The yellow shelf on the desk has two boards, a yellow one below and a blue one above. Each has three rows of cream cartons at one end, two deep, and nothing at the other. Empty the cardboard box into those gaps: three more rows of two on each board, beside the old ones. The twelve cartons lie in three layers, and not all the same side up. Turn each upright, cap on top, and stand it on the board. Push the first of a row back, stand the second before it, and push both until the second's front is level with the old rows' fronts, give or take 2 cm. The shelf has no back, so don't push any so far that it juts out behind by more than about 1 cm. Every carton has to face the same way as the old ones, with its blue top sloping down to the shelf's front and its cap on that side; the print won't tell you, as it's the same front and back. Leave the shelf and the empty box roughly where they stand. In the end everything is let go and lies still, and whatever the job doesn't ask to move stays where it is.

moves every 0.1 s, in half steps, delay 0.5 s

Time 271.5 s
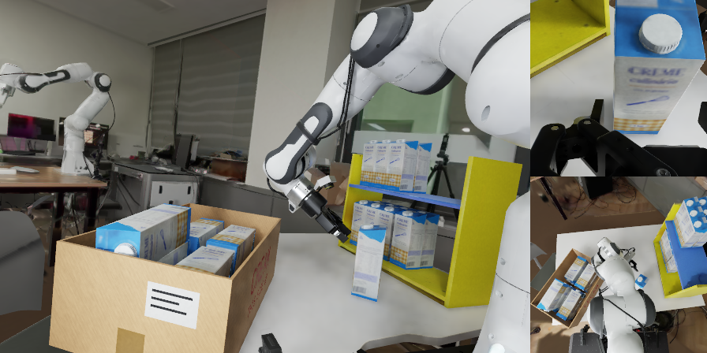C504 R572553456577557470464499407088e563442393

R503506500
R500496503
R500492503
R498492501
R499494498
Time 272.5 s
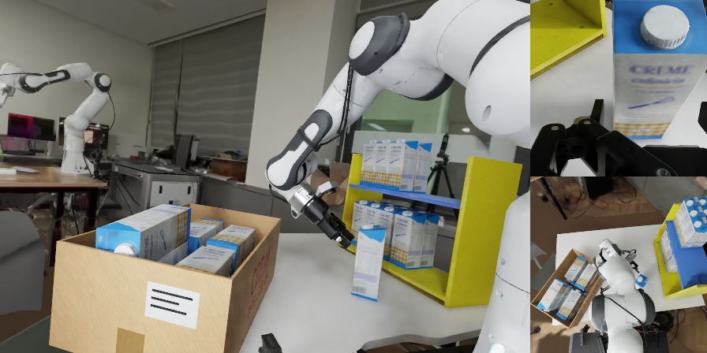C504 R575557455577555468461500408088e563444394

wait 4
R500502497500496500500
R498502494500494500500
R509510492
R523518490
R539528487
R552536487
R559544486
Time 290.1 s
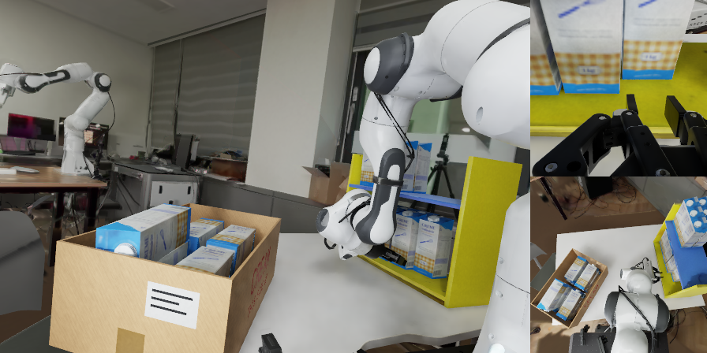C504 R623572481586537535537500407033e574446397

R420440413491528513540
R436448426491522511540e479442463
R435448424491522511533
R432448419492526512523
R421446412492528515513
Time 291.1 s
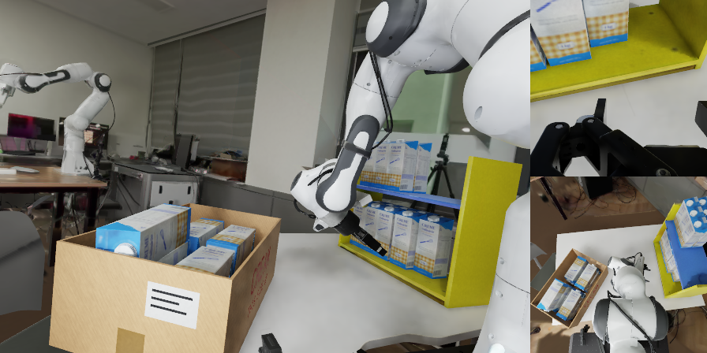C504 R598561468583554511511503401085e569433389

R438454422494522511500
R434456414493524514500
R423454408495528515500
R416450406496530517500
R413448403499532517500
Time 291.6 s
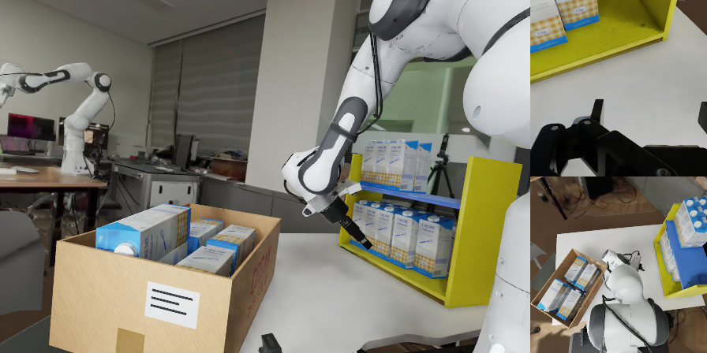C504 R586556461577563499496503400087e568428386

R415450402500534518500
R416452400502534517500
R419454398502534517500
R419456398502534514500
R419458398503534516500
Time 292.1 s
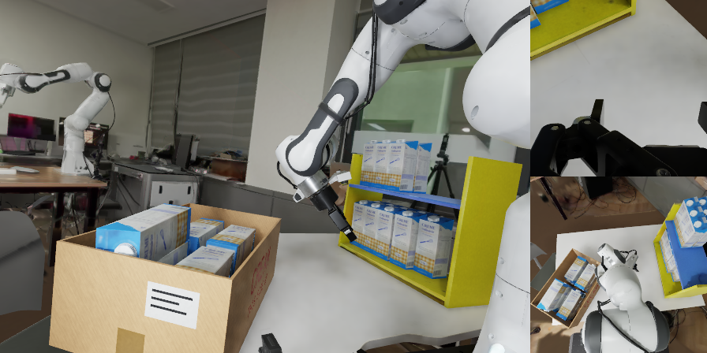C504 R573551454568572488482502402087e568423382

R417458398503534516500
R418460399505532515500
R419464401507532515500
R419466401509532516500
R421470399509532516500
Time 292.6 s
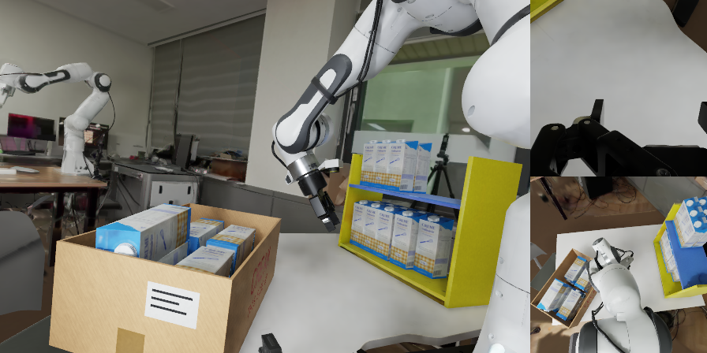C504 R557545446554582479463501407087e568417377

R421470399510532515500
R422470398512534514500
R424472399512534514500
R426472400512534514500
R428474398512532511500
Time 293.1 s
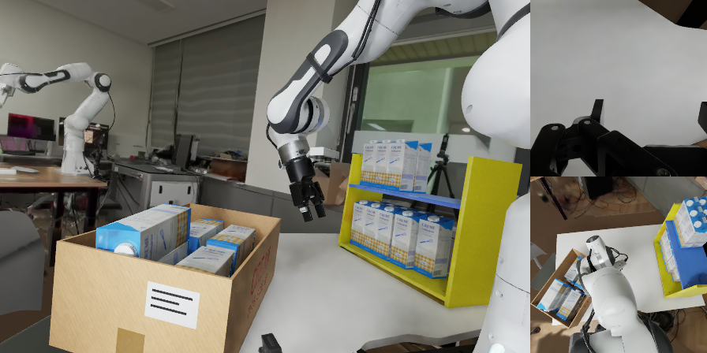C504 R540539437538589475445500416087e568412370

R431474399512532511500
R428476398513532509500
R428478398515534508500
R431480399514532507500
R432482397514532507500
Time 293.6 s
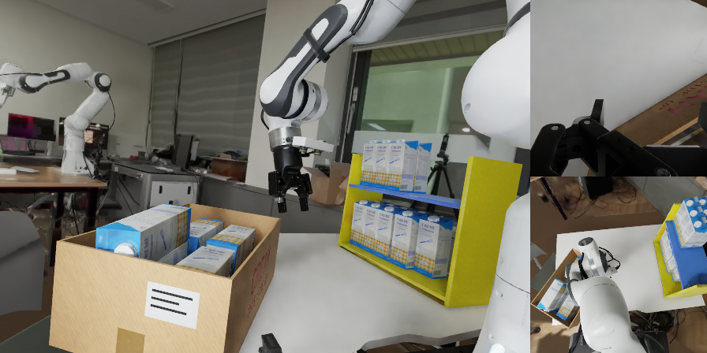C504 R524535429522595478430499428087e568406362

R434484399517534507500
R438486400515534505500
R438486400517534504500
R438488400517534504500
R440490404517534504500
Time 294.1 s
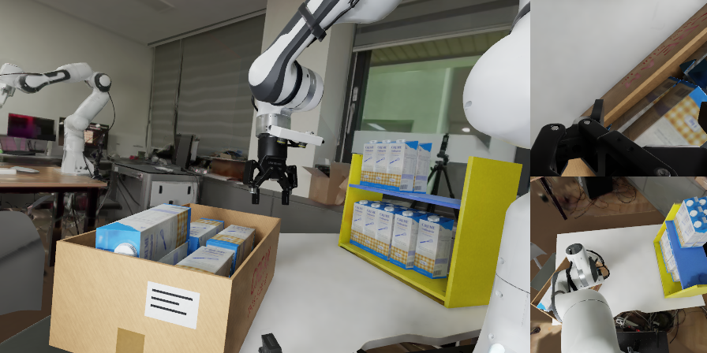C504 R507531420509598485418499443087e567402352

R442492405518534503500
R444492408518534503500
R451494413518532500500
R449496414520532499500
R449498417521534497500
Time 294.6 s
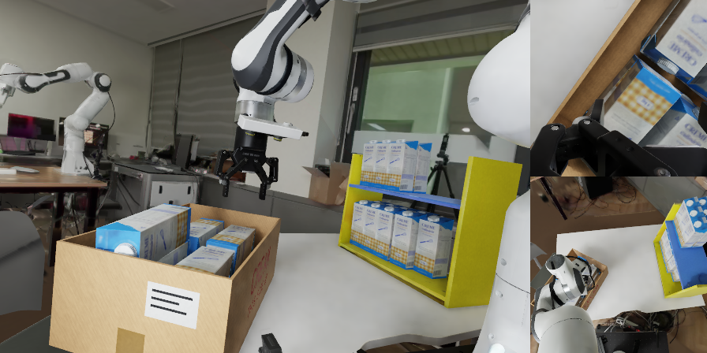C504 R490528411500600497408498460087e565399344

R451500418520532496500
R446502420520532496500
R440504422520534496500
R439506426517534496500
R437514427518534493500
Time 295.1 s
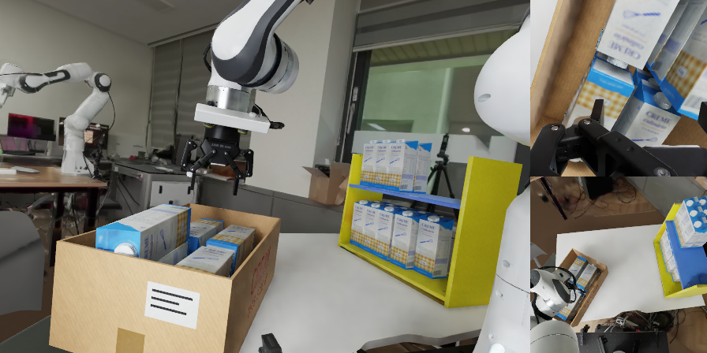C504 R475524401495599510402497478087e563398339

R440516430516534491500
R441518435518532490500
R461520446512526490500
R482536458508518491500
R499548469505514490500
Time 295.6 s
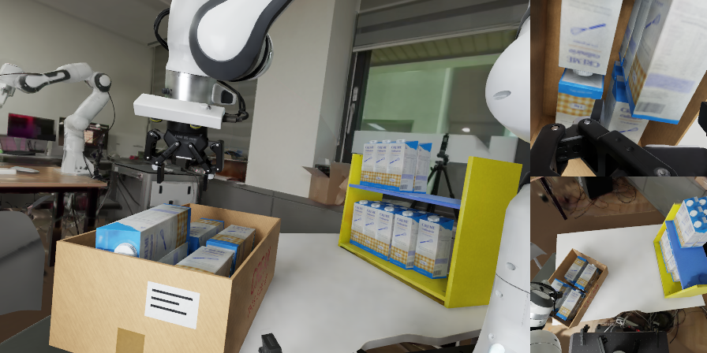C504 R461522391496597526400496497087e559399338

R510554475504510489500
R513554475504510489500e466516503
R513546473504508489500e468514496
R514538470504506489500
R514532470505504490500
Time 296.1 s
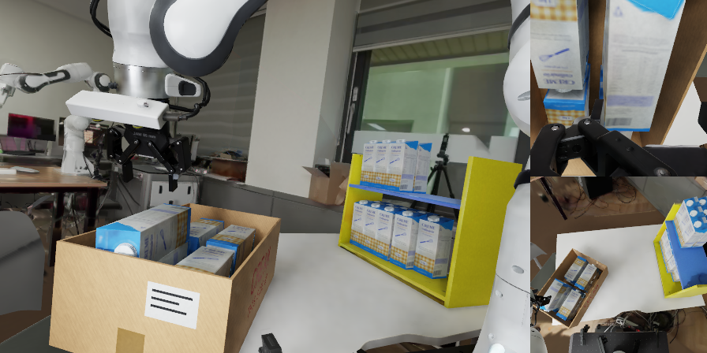C504 R449523384500594534401496512087e551403342

R515530471505504490500
R516530473505506490500
R517528474503506492500
R519522476502504490500
R519518476502504490500
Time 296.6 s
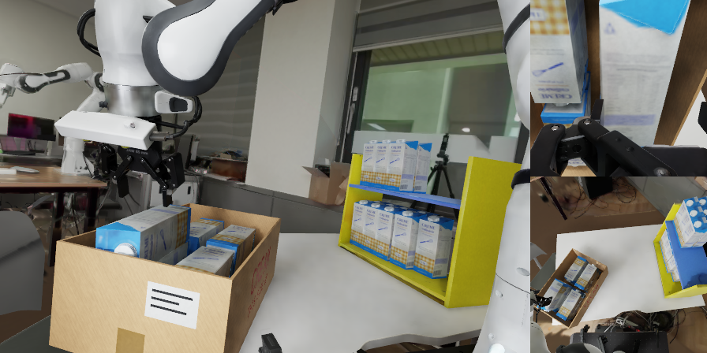C504 R448530383502594535401497515087e547406345

R520512477503502492500
R520512477503502492500
R522510476503502492500
R522510476502502490500
R520510477503502492500
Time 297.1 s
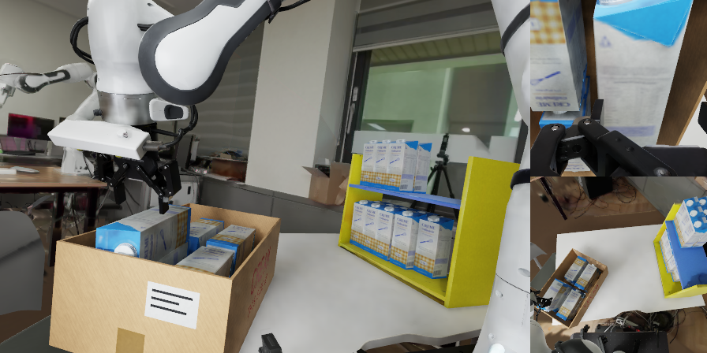C504 R447533382503594535401496517087e545407346

R517506483502502493500
R513504491
R510502499
R507500502
R504498502
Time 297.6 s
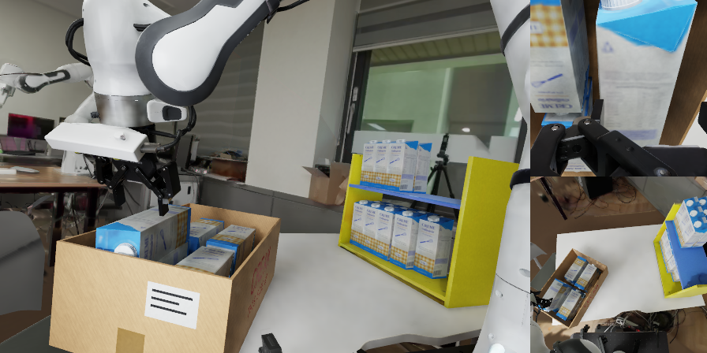C504 R448534381505593536401498517087e544407346

hold
hold
hold
hold
hold
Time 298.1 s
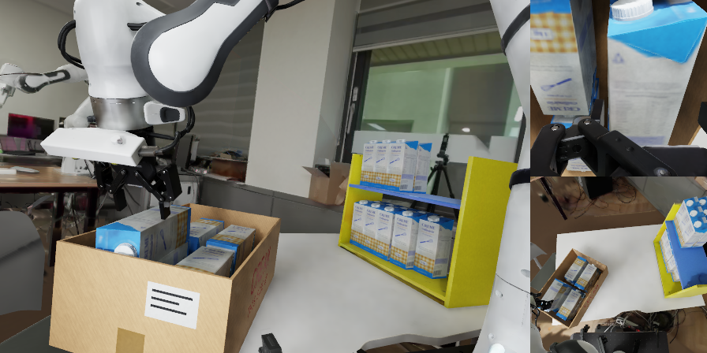C504 R449535379507593537402501518087e543408345

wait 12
R499510508
R497518515
R496534520
R493550525
R491566529
R488578532
R485578532
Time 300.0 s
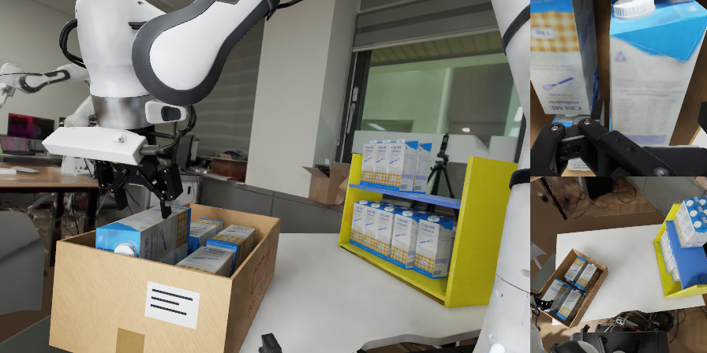C504 R450535380507593537402501518087e544407345

R482574528
R479554521
R475536517502500506500
R474522512502500506460
R475516511502500506460
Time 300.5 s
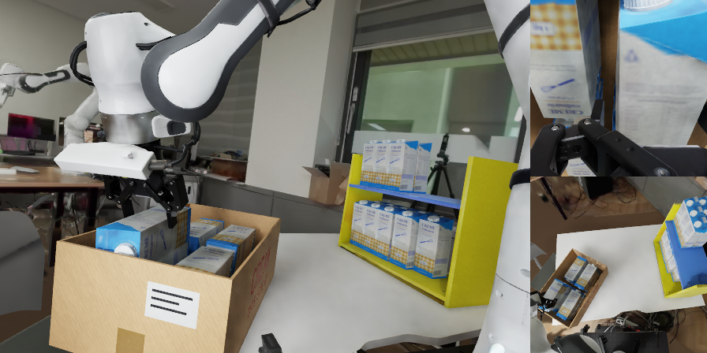C504 R452541383509593536402503517087e542409347

R475516511504500505460
R485520510504502502460
R488522510504502502460
R489522512504502502460
R489522512504502502460
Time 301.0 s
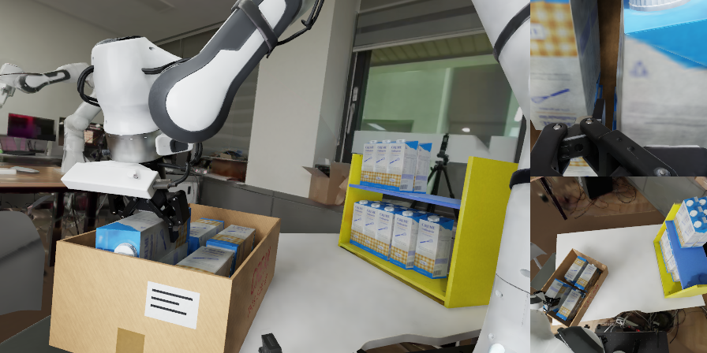C504 R452547385508593535401502517080e540412351

R491522511501502502460
R491522511501502502460
R491522511
R491522511
R491522511
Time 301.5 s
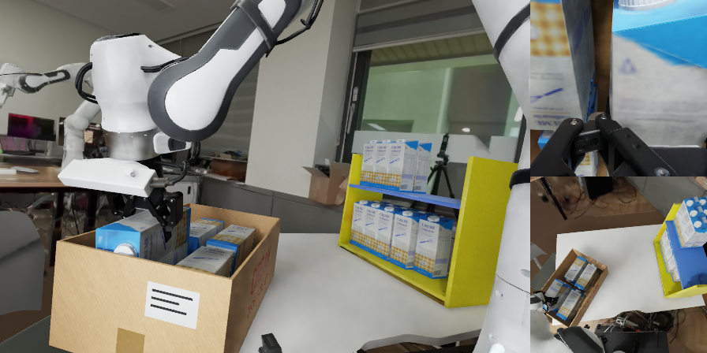C504 R451546385507593536401501516067e540412350

R491522511
R494490505
R498458501
R500424500
R501388502
R516364513498488501490
R531350524497478503490
R557368535493466504490
R576392542490458504490
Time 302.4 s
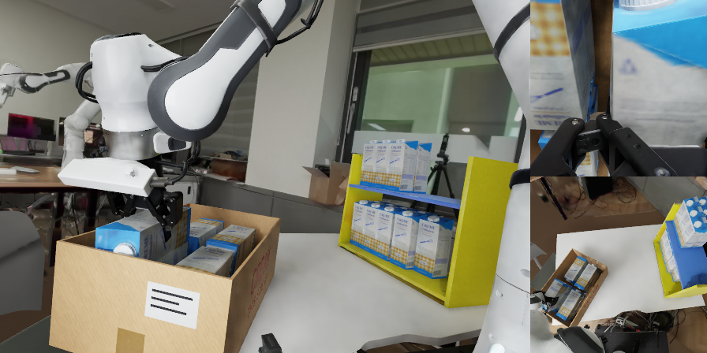C504 R451546385507593535401501517066e541411350

R585416543485452505490
R586428545484448503490
R582430543483448502490
R576428542484448503490
R569426540486448502490
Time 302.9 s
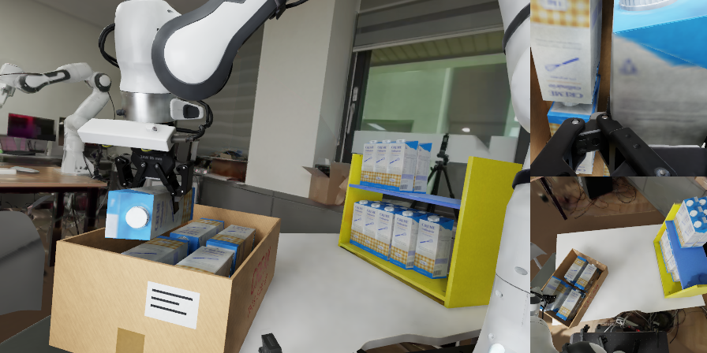C504 R454531386504596527400502507066e549405345

R569426540486448499490
R572426541485448495490
R572426543483448493490
R570426545484448490490
R566424546482448489490
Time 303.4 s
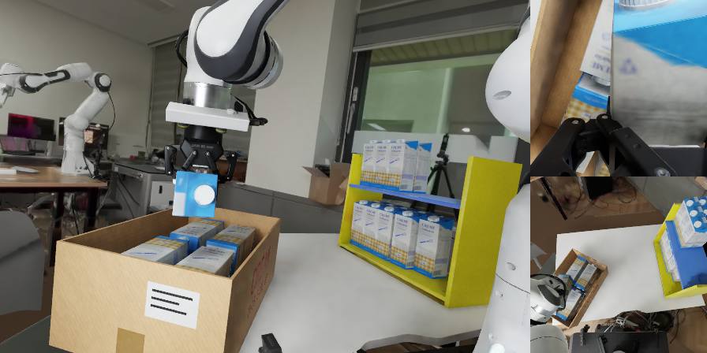C504 R471526394499600509403501477066e561399339

R562422547482448489490
R560422548482450489490
R560424548483450486490
R563426551484450485490
R565430557486448481490
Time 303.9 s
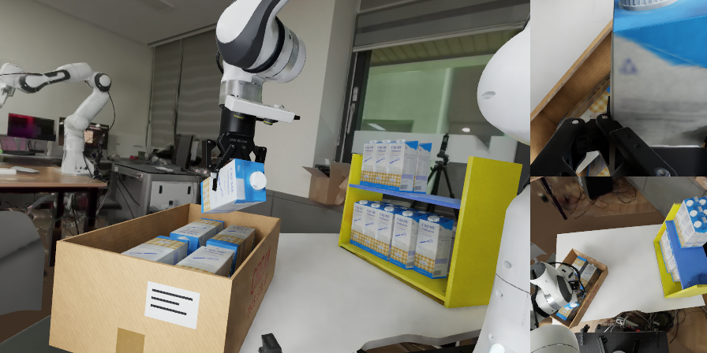C504 R488521400504600495416501446066e565397335

R565436560487448479490
R568442563490448477490
R568446563490450477490
R571450563491450474490
R572452562492450472490
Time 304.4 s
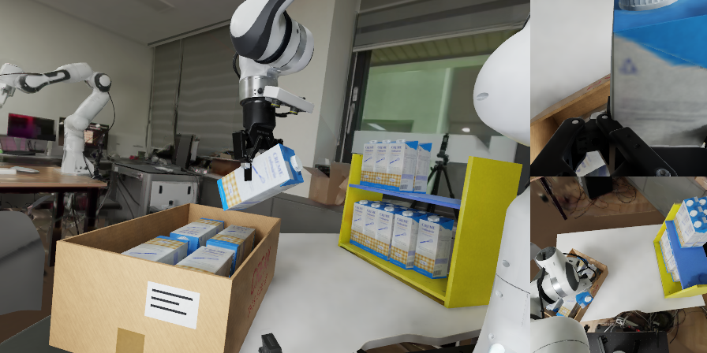C504 R502514406516598485437499422066e567397337

R573456563495450473490
R573460563496450471490
R576464564499450472490
R578468562501448470490
R581474560502448469490
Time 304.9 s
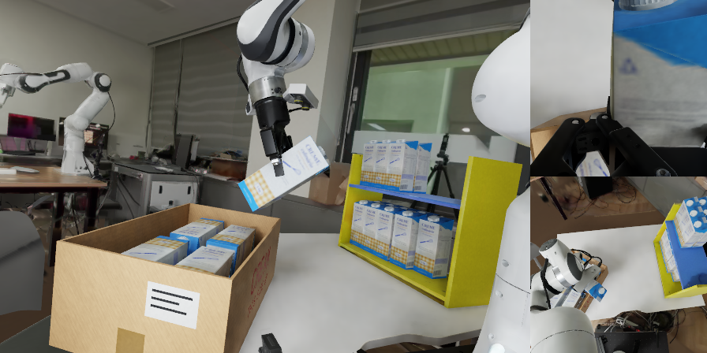C504 R517510413535593486465499406066e566398341

R584480557505448469490
R584488560508448469490
R582494561511448472490
R582498561513446473490
R581500560515446474490
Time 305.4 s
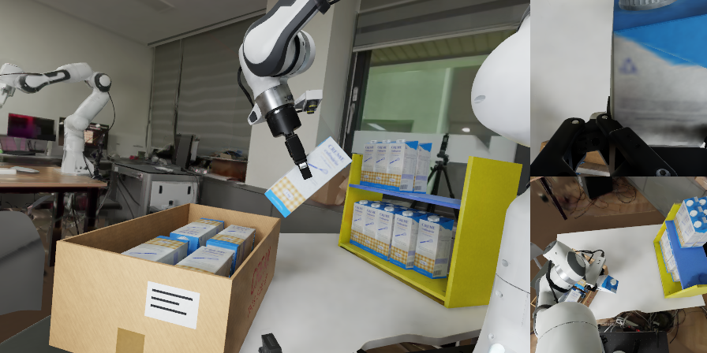C504 R531510422552585497497498400066e566398344

R559486547513460481490
R556486544514462483490
R557488548517458483490
R548480546517462486490
R552490545519464486490
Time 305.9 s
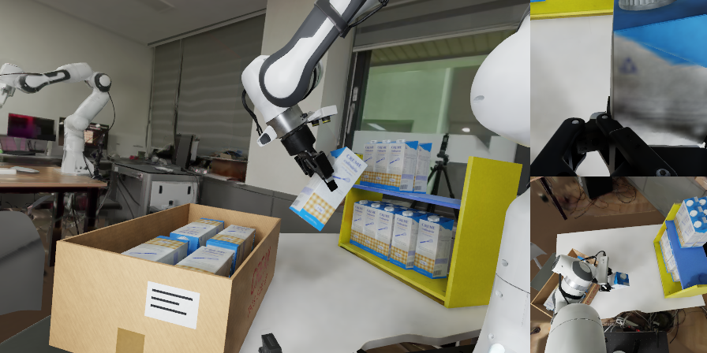C504 R546516430565574516527497404066e567399344

R555494548522462483490
R545490546522466486490
R548502546524466488490
R546514550524464488490
R542516551522466489490
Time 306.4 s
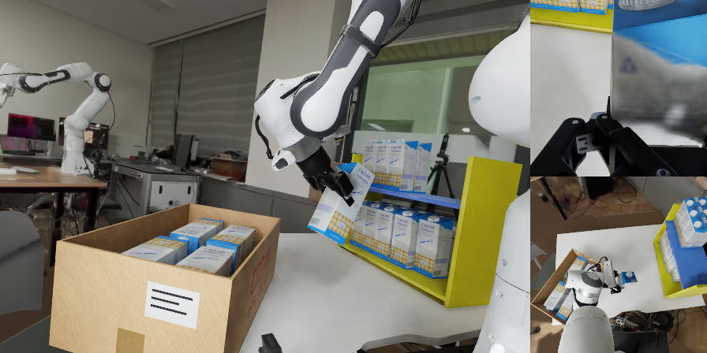C504 R557524435567567534549495413066e568399345

R542528551522468489490
R540532553523466490490
R537534555525466492490
R537540555523466493490
R538540557525468492490
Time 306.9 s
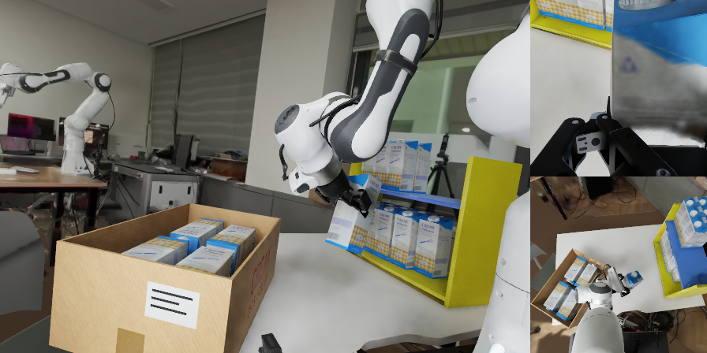C504 R567531440563557553567496425066e570399348

R537538558526470491490
R527522553526476493490e489536555
R519516550523480496490e488534547
R510508552523482496490
R503498556523482496490
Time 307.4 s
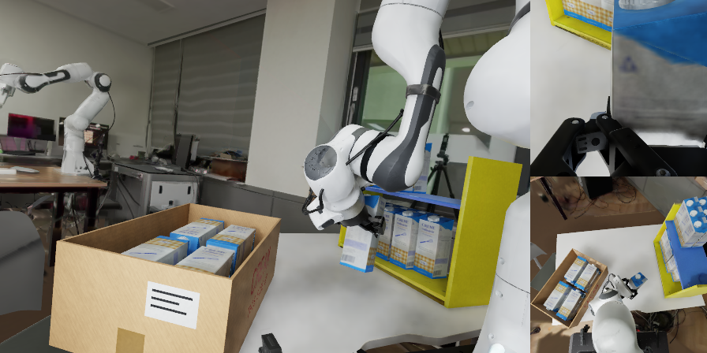C504 R577544444553549569581497441066e571404359

R499494554521484497490
R498490549520486499490
R498486547520488499490
R498482544520488499490
R498478544520490499490
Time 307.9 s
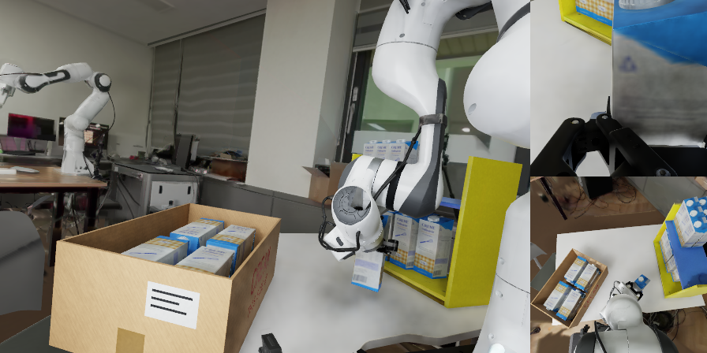C504 R584556446545544578588496452066e571412371

R498478544518490500490
R498478544518490500490
R497474542518492500490
R496468538517494501490
R493464538517494501490
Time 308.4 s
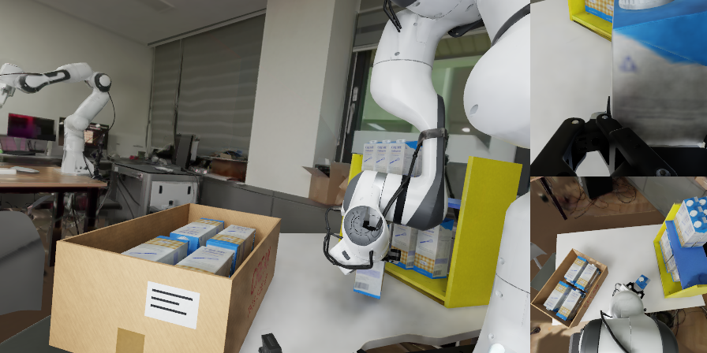C504 R586561448540541582590496457066e571417377

R492462536517494501490
R492460536517496501490
R493460535516496500490
R494466529513496500490
R493474519508498501490
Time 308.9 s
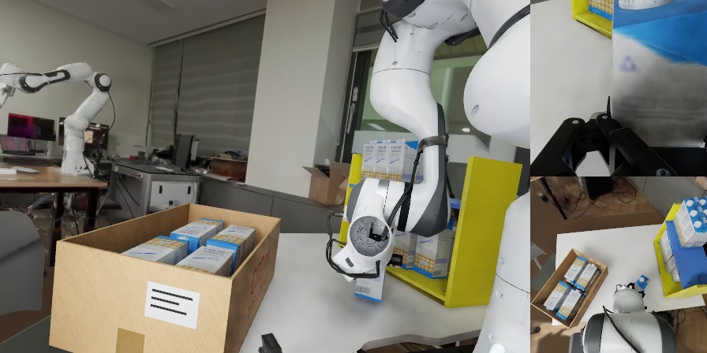C504 R587563449538539584592497460066e571419379

R497482508
R498488501
R502490499
R503492497
R503496495
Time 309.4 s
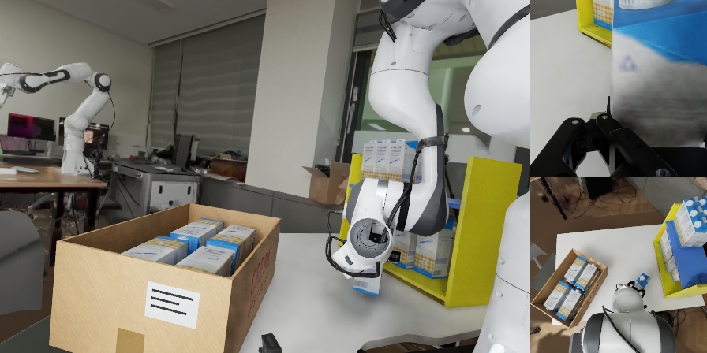C504 R586560453537534586592499461066e570420379

R502498493
R502500493
R502500493
hold
hold
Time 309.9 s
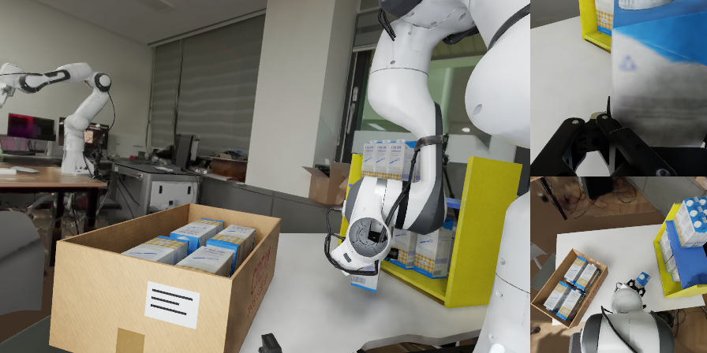C504 R586559455536533587592500462066e570419379

hold
hold
hold
R498514501497500500490
R500528503496500501490
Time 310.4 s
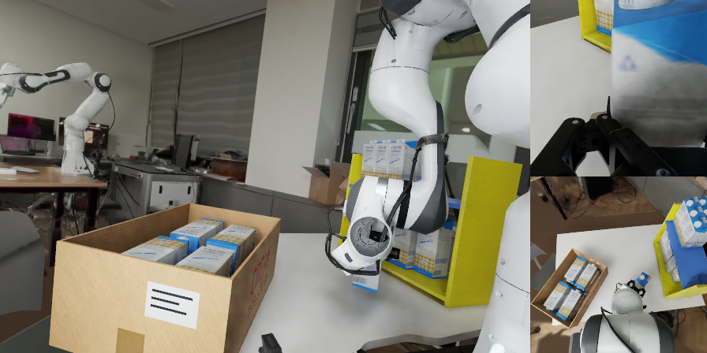C504 R586558454536533587592500462066e570419378

R498540504494500502490
R498552504491500502490
R498550507493500504490
R499552511493500504490
R500552513494500502490
R500552513494500502490
R502548511
R502546509
R502544506
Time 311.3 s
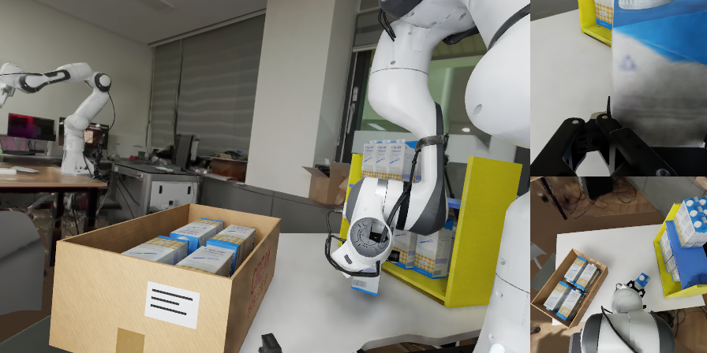C504 R586561453536535586592500462066e570419379

R503546500497500503522
R502548496497500503521
R502548496497500503522
R502550493495500504515
R502554490493500504506
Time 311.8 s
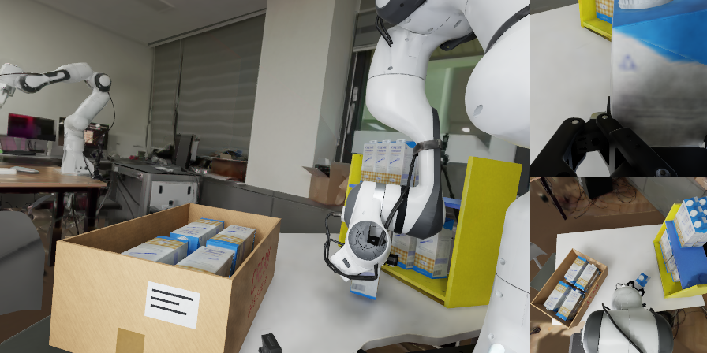C504 R585564453536536586592499462066e569421381

R502554490493500504500
R502554490493500504500
R504554489493500504500
R504554489493500504500
R505552488493500501500e493532525
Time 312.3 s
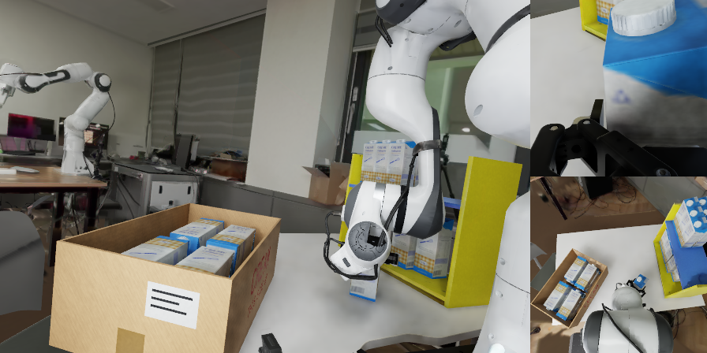C504 R585563454536535586592500462088e569421381

R505544488493502501500e491526521
R505532490
R503516495
R503504497
R502496499
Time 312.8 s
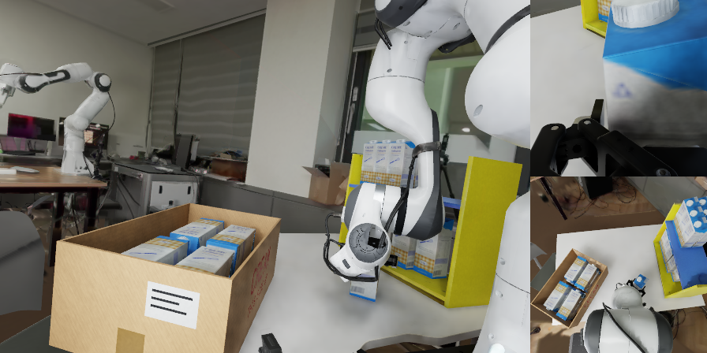C504 R585565454535536587593501462087e569423382

R502494499
R500494497
R500494497
R500494497
R500492497
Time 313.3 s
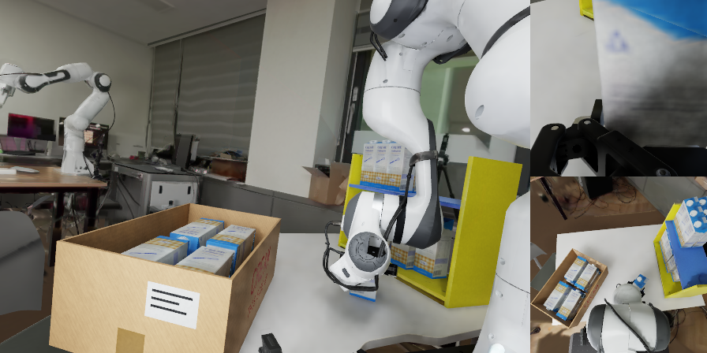C504 R586570453535538585592500462087e569426385

R499492498
R499492498
R499492498
R500492500
R500492500
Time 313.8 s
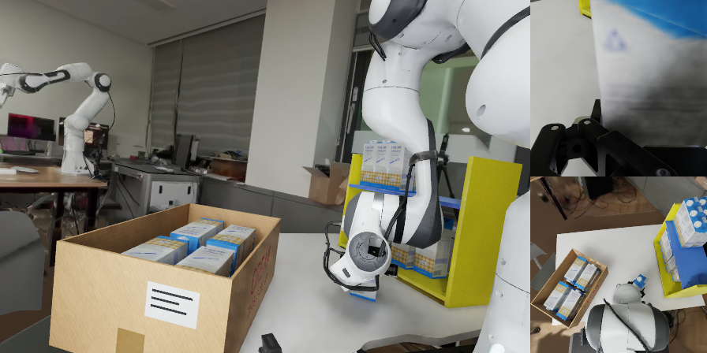C504 R586571453535538585592500462087e568426385

R500494500
R500494500
R500496500
hold
hold
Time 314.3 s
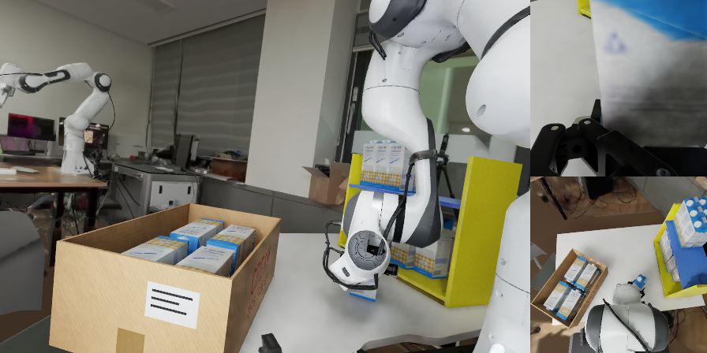C504 R586570453536539585592500461087e568426384

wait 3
R493494480
R486488462
R475478437
R463470421
R464472428
R458454433503504500500
R452438441503514500500
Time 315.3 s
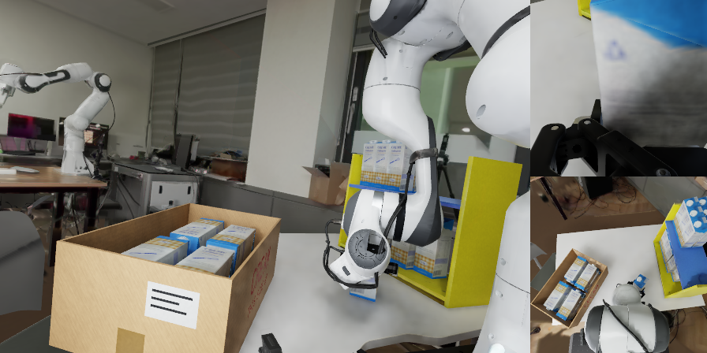C504 R586569452536539585592500461087e568425383

R439412455504528502500
R427390468503538500500
R425384480503544500500
R424388489498546501500
R432406501497548503500
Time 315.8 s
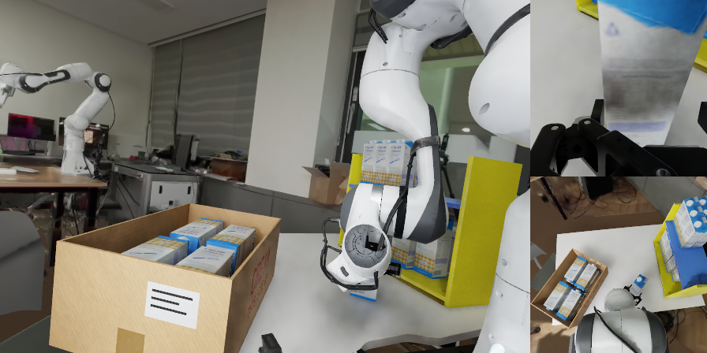C504 R582565440539540583591499458087e565420378

R437424510495550504500
R446448523497552503500
R455466534497552500500
R462488541497554500500
R466508546496554498500
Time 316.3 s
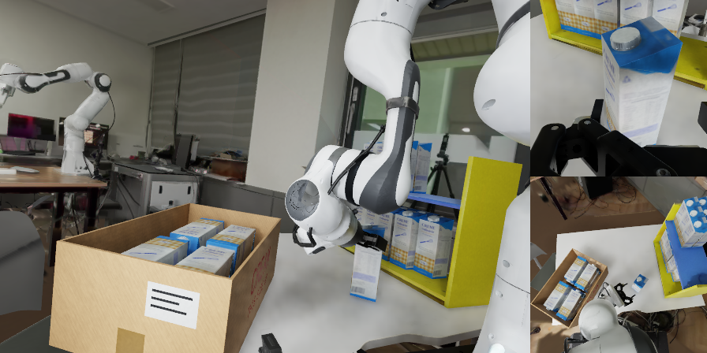C504 R571546434561537570575500434087e561409364

R469524550495556497500
R472534553493556495500
R479544555493558495500
R485550556493560495500
R495560555493560495500
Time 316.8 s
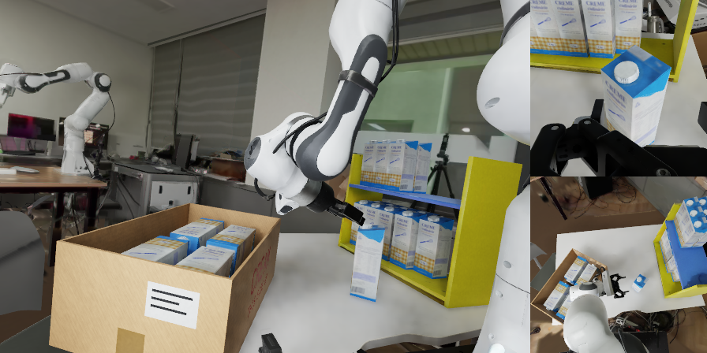C504 R563533437579540546549503413087e560408360

R499566554493560495500
R506572550493560495500e463646595
R512576548493562495500e468654588
R518580545493560495500
R517582544493560495500
